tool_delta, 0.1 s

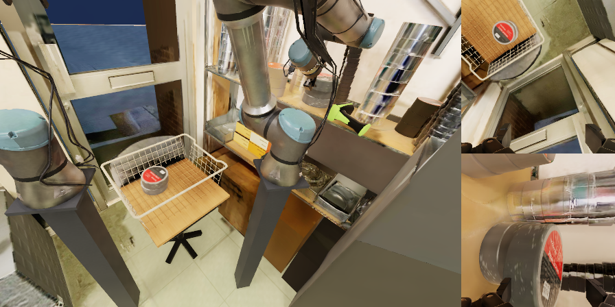R 427 231 920, 62 38 69, 26 -92 29, 87. L -601 73 739, -8 88 46, -98 2 -20, 88. Camera 395, 6 61 79, 100 -10 0

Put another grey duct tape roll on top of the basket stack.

R500472515484500500501
